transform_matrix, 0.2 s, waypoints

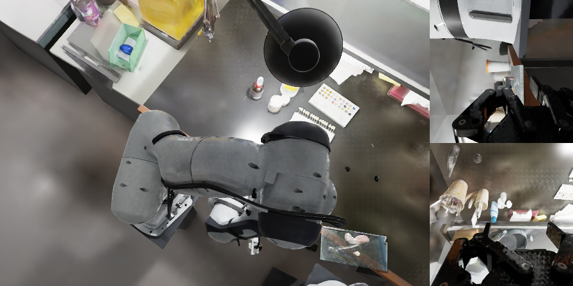R 349 -358 578, 48 -1 -88, 0 100 -1, 88. L 106 -167 195, 12 -99 0, 0 0 -100, 37. Camera -41 91 1206, 24 17 -96, 57 -82 0
right matrix: -0.878 -0.003 0.479 0.349 -0.008 1.000 -0.009 -0.358 -0.479 -0.012 -0.878 0.578; gripper: 0.088
left matrix: -0.992 0.000 0.123 0.106 -0.123 0.001 -0.992 -0.167 0.000 -1.000 -0.001 0.195; gripper: 0.037

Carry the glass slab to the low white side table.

left matrix: -0.992 0.000 0.125 0.109 -0.125 -0.001 -0.992 -0.181 0.000 -1.000 0.001 0.192
